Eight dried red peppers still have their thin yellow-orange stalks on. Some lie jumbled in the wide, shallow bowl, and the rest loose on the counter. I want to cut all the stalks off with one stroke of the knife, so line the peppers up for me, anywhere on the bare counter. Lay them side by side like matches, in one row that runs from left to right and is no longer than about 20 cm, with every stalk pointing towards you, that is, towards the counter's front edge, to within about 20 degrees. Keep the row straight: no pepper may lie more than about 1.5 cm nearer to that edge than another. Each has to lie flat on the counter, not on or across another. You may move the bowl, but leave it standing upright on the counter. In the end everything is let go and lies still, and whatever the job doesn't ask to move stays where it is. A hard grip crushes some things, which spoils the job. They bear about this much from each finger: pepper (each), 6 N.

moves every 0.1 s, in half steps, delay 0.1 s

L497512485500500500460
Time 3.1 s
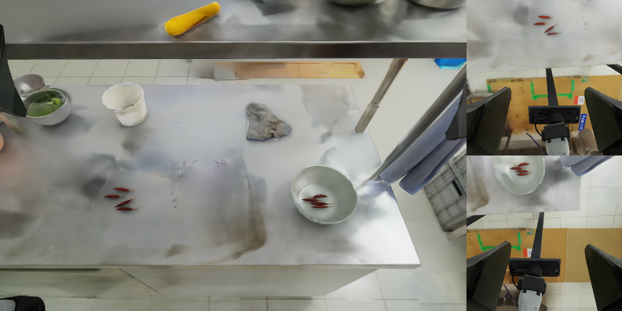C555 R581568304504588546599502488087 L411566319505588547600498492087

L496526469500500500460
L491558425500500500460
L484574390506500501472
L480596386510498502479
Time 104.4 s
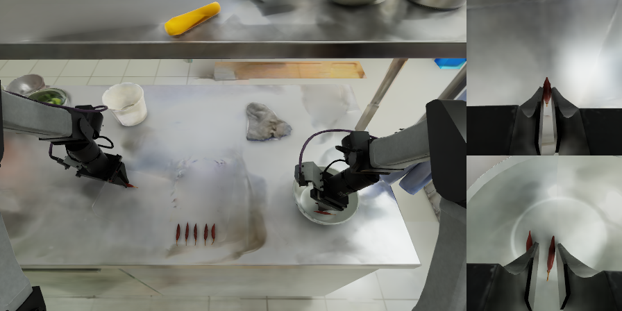C555 R559672326453588507522504597020 L417666343500600505528496596009

R516498509505504495500 L499478504
R516498509505504495500 L499478504
R516498509505504495500 L502480502
R516498509505504495500 L500486502
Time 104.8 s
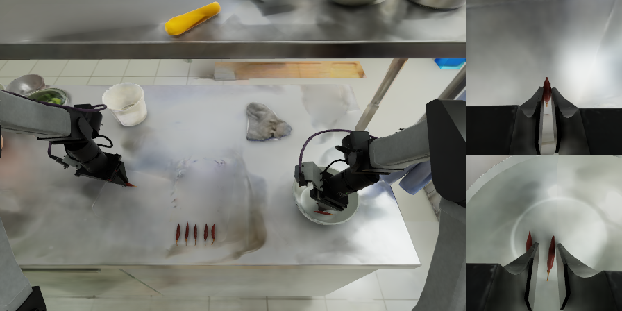C555 R559672326453588507522504597020 L417664343499600506528494596009

R516498509505504495500 L500496500
R516498509505504495500
R516498509505504495500
R516498509505502495500
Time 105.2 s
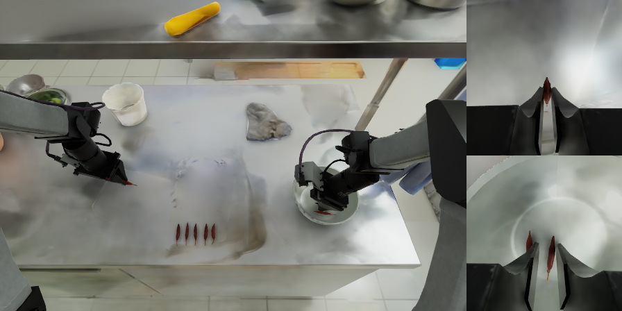C555 R559672326453588507523504597020 L417663343499600507528493596009

R516498509505504495500
R516498509505504495500
R516486513505502495500 L500494502
R517474516505502495500 L500488502
R516446524505504495500 L502480500
R516418532507504495500 L502474500
R519412528509508496500 L520476482498520502500
R521416529515510499500 L539482461496538501500
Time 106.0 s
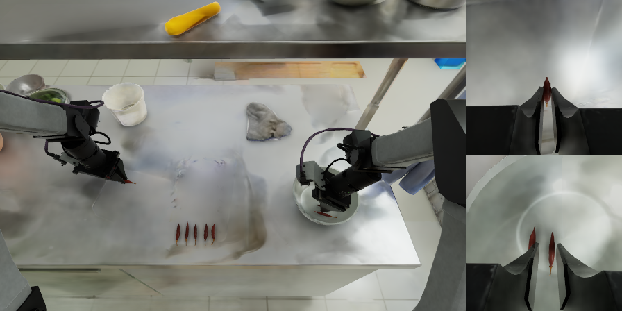C555 R560669325455589505524506597020 L417661344499600509528491596009

R523452515513514498500 L577492422491578502500
R524486501510514500500 L608496393489610504500
R517512495508510500500 L629498379491634506500
R512520511513506498500 L635494377495648505500
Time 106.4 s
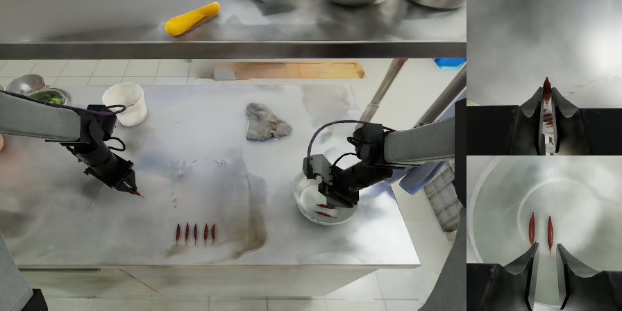C555 R563665324455589509530505595020 L430660333500600506562495578009

R508508530516504499500 L619500389497640504500
R505502534515502499500 L601506406499626504500
R505500527511502498500 L565530442502590502500
R506500522508500500500 L540550465502560500500
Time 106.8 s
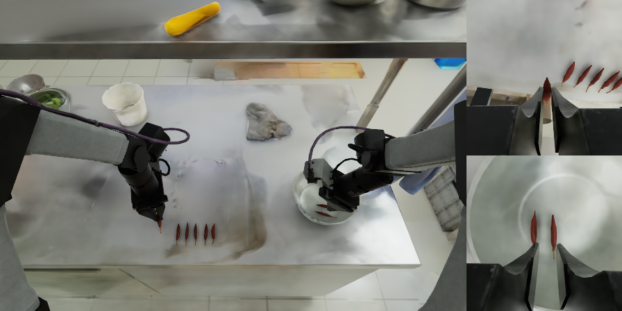C555 R564667323456589512531503595020 L450660314501600502598499518009

R504500521508500500500 L515556487502532500500
R504500521508500500500 L501560496500516502500
R504500519508500500500 L497548495497508504500
R503498517506500499500 L497532495
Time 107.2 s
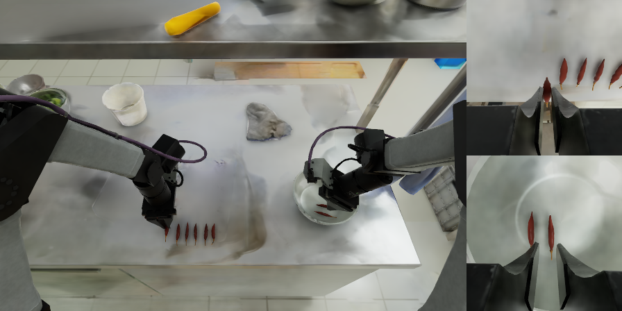C555 R564667324456589513531502595020 L454665312502600504600498500009

R504498511 L497522493
R501498506 L496520491
R501498506 L496520489495500503500
R501498504 L495520487495500503500
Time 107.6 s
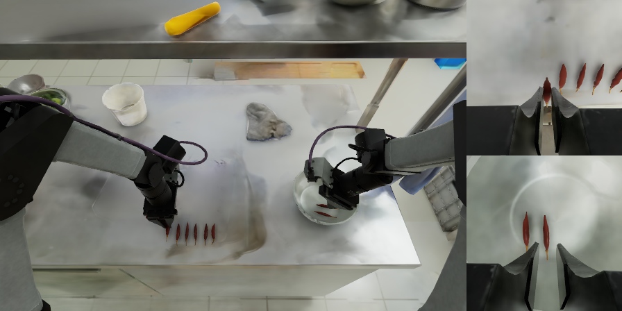C555 R564667326456589515532500595020 L454667313502600505600498499009

R499498504 L494518489495500503500
R499496504 L496512491
R499496504 L501506496
R499498504
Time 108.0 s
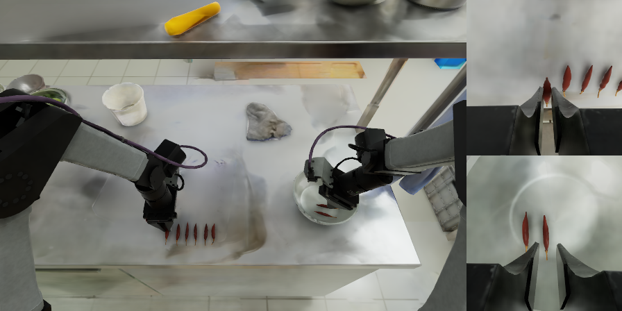C555 R564667326456589515532500595020 L453669311501600503600499499009

R500498502
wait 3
R496500497500496500500 L500504502
R494500499500494500500 L499508504498498502500
R490504498500492500500 L501512504
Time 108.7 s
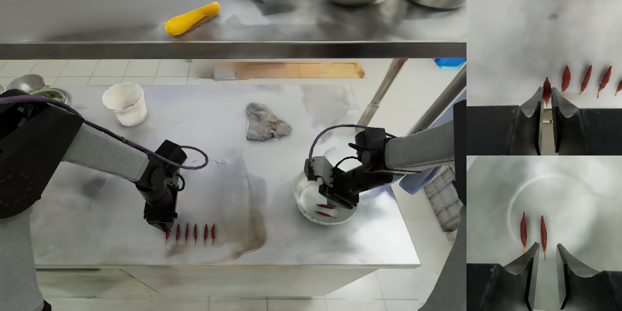C555 R564667326456589515532499595020 L454669311501600503600499498009

R488508498500490500500 L501510506498498502500
R491514494498490500500 L506506511
R491516492498492500500 L507504516500498500500
R493514494498492500500 L509502516
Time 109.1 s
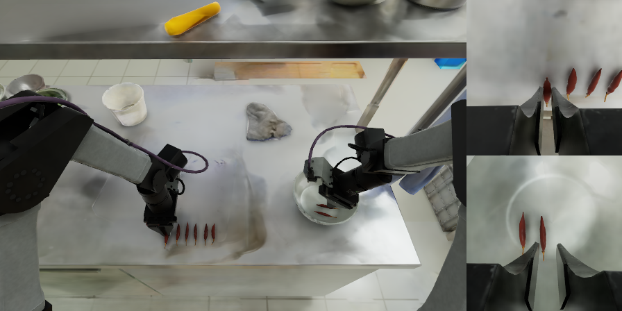C555 R564668326456589514530499595020 L453672309499600499600501498009

R493512494498494500500 L507502516
R493508496 L506500511
R493504496 L506500511
R492502498 L505500513
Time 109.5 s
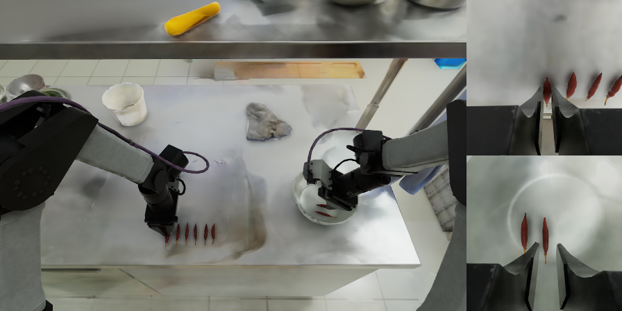C555 R564669326456589513529500596020 L453673310499600499600501498009

R492502498 L505498513
R492502498 L505498513
R494502499 L505498513
R496502499 L505498513
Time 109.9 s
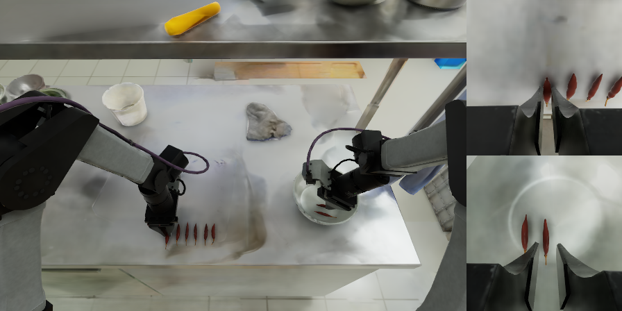C555 R564669326456589513528500596020 L453673310499600499600501498009

L505496513
L504496511
L501498504
hold
